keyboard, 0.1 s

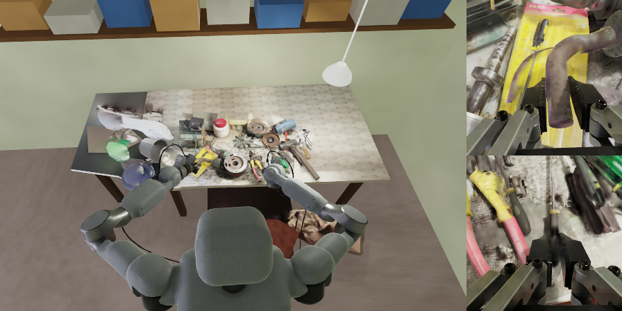R 202 1270 764, 8 85 51, 99 0 -15, 11. L -191 1246 797, 30 71 64, 91 0 -42, 21. Camera 1294, 0 82 57, 100 0 0

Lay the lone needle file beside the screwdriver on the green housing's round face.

R> a5 r13 s1 x11 L> x21
